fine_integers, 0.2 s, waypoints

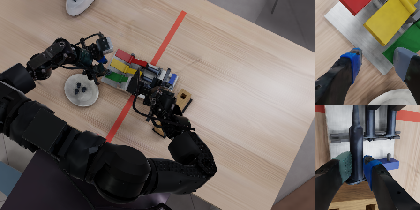R 293 -65 85, 34 33 -88, 92 5 38, 13. L 297 110 50, 33 -44 -84, -65 -75 14, 33. Camera -54 -264 1370, 23 13 -96, 48 -88 0
29274,-6489,8518,19996,22536,7606,1326,29704,11043,4966,25861,-9033,6838,3300

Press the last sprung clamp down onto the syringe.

29100,-5967,7966,19939,22621,7629,0,29488,11079,3489,25885,-9076,6668,3436
